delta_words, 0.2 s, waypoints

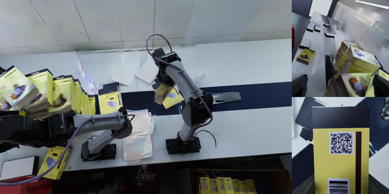R 126 734 478, 22 95 22, 82 -6 -58, 44. L -500 464 131, -98 5 17, 13 -43 89, 77. Camera 968, -1 89 46, 100 1 0

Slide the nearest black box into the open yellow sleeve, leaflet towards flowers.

R right 6 up 6 away 1 tipaway 4 cw 8 tipright 2 close 11 L left 23 down 31 near 31 tipaway 7 ccw 3 tipright 6 open 1
